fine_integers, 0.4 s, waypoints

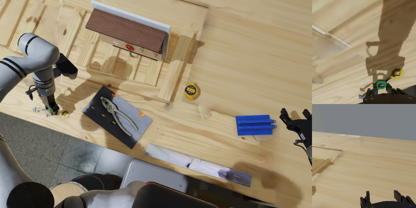R 422 -333 159, 79 19 -58, 26 -96 4, 64. L 193 484 32, -40 20 -90, -45 -89 0, 28. Camera 173 51 794, 21 7 -97, 32 -95 0
42247,-33319,15879,-26947,-3862,-13891,6420,19299,48383,3221,-28839,6865,6738,2785

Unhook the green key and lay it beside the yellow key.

42248,-33320,15880,-26947,-3862,-13891,6420,19171,48503,2176,-28796,6909,6779,1470
